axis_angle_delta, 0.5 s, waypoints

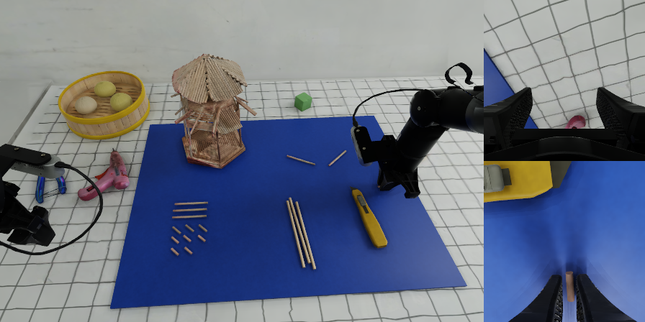R 408 -260 18, 6 0 -100, 100 1 6, 8. L 269 396 107, 11 -5 -99, 31 95 -2, 70. Camera 27 60 535, 66 -2 -75, -3 -100 0

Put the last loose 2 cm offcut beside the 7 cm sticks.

right position: 0.1 0.0 2.2; gripper: 0.0
left position: 0.0 0.0 0.0; rotation: 0.79 0.52 -0.33 0.2; gripper: 7.0
